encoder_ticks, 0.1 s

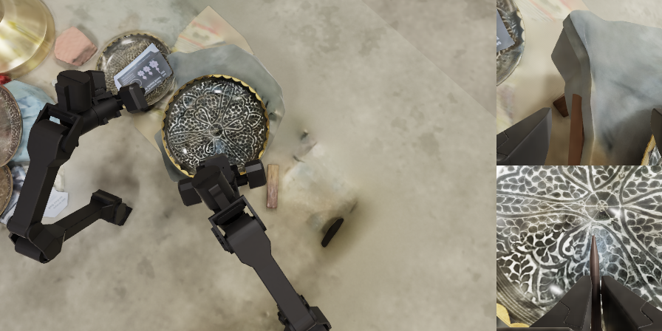R joints 62 91 103 -57 14 13, 235 41 333, 53 50 -69, 68 -73 0, 4. L joints 6 62 78 -56 8 -35, 299 316 332, 77 -7 -63, 36 -78 52, 52. Camera 113 -98 1113, 19 10 -98, 46 -89 0
2751,3087,3223,1401,2202,2196,4,2117,2753,2933,1414,2143,1651,52

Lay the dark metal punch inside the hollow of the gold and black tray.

2760,3169,3251,1456,2203,2196,0,2117,2753,2933,1414,2143,1651,53
